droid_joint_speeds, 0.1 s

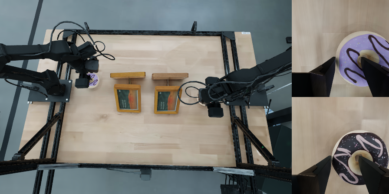R joints 23 63 31 -50 3 21, -54 -294 51, -1 15 -99, 100 0 -1, 39. L joints 30 65 32 -49 5 28, 75 295 50, 0 -15 -99, -100 0 0, 36. Camera -299 -6 884, 30 1 -95, 2 -100 -1

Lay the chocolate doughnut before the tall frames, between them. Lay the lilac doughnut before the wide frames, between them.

[0.15, 0.20, 0.13, 0.06, 0.02, 0.15, 1.00, 0.10, 0.25, 0.15, 0.09, 0.02, 0.10, 1.00]
